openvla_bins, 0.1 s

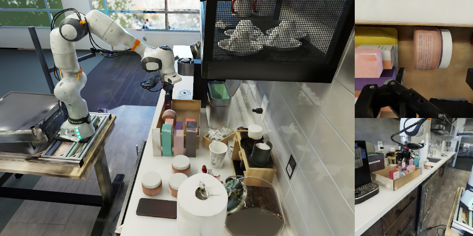R -46 -82 1403, 4 83 56, 8 -56 82, 87. Camera 862, 0 -83 -55

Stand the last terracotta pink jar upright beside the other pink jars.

128 128 128 128 128 128 254
